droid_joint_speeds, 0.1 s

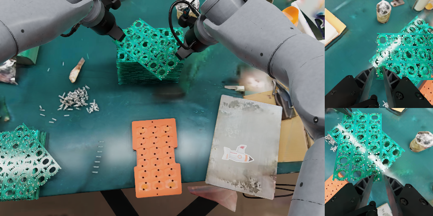R joints 5 -74 -37 -53 88 39 28, 589 -49 168, 23 30 -93, 81 -59 0, 23. L joints -1 -65 28 -49 -88 46 -22, 619 161 165, 31 -22 -93, -59 -81 0, 19. Camera 101 -39 858, 40 5 -92, 12 -99 0

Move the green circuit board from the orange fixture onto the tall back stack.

[0.00, 0.00, 0.00, 0.00, 0.00, 0.00, -0.01, 0.73, -0.02, 0.01, 0.00, -0.03, 0.01, -0.03, 0.02, 0.71]
